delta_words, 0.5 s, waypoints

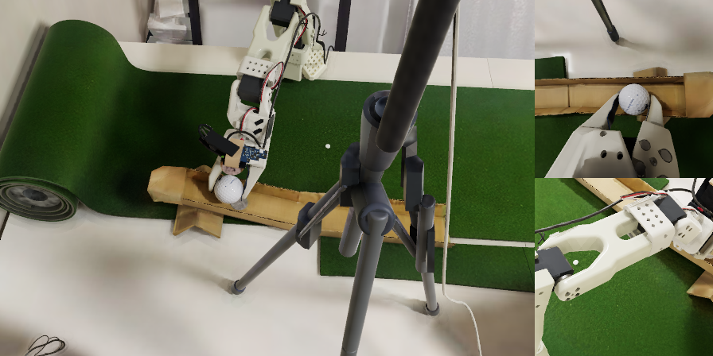R -54 684 399, -16 84 -53, -98 -8 16, 42. Camera 752, 0 85 52, 100 0 0

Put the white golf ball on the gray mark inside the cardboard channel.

R down 9 tipaway 0 close 42
